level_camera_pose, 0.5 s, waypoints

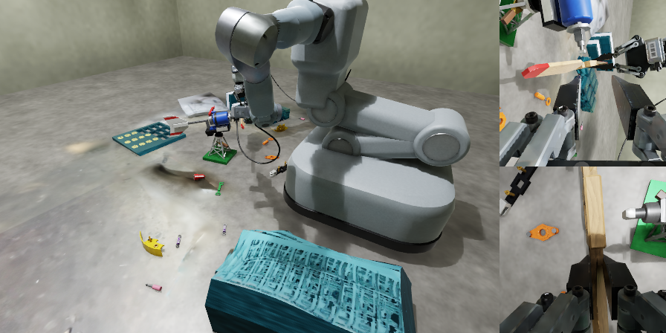R -25 507 1335, 14 95 -27, -98 17 6, 11. L -25 420 1101, -25 36 90, -1 -93 37, 26. Camera 770, 0 54 84, 100 -1 0
R494627584514595473402517506011 L494605525475536590499407537026

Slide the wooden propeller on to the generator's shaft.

R492627584515595473402517505000
